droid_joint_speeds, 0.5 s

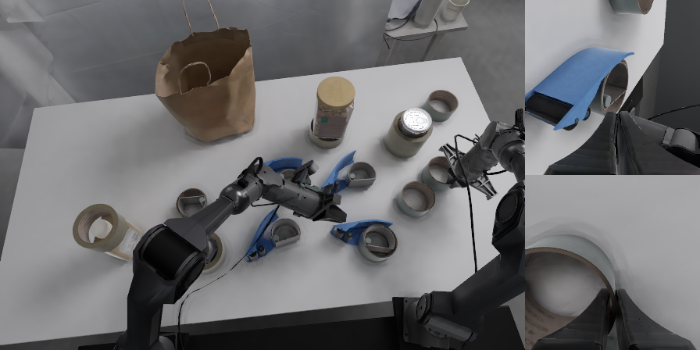R joints -13 110 -69 -2 56 39, 306 -470 42, 0 -1 -100, -91 -41 1, 4. L joints -41 121 -83 -74 57 24, 238 -149 106, -30 -81 -50, -17 -47 87, 0. Camera 15 14 871, 42 1 -91, -11 -99 -6

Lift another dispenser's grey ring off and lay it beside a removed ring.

[0.00, -0.03, -0.03, 0.01, 0.06, -0.01, 0.83, -0.08, 0.11, -0.05, -0.06, -0.08, 0.06, 1.00]
